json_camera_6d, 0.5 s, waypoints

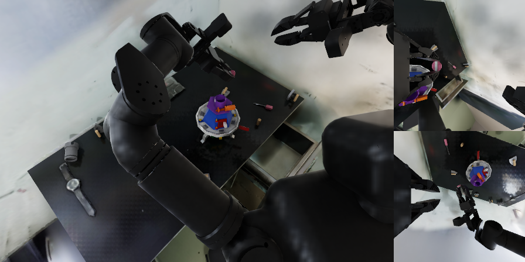R 237 -280 630, -66 -3 75, -60 -58 -55, 21. L 116 -205 778, 68 25 69, 24 81 -54, 32. Camera 767, 1 -56 -83
{"right": {"position": [0.237, -0.280, 0.630], "rotation": [-0.452, 0.816, -0.361, -0.599, -0.577, -0.555], "gripper": 0.021}, "left": {"position": [0.116, -0.205, 0.778], "rotation": [0.691, -0.535, -0.486, 0.244, 0.806, -0.539], "gripper": 0.032}}

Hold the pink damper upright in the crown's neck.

{"right": {"position": [0.233, -0.246, 0.690], "rotation": [-0.315, 0.930, -0.188, -0.705, -0.362, -0.610], "gripper": 0.021}, "left": {"position": [0.180, -0.209, 0.783], "rotation": [0.582, -0.637, -0.506, 0.304, 0.748, -0.591], "gripper": 0.000}}
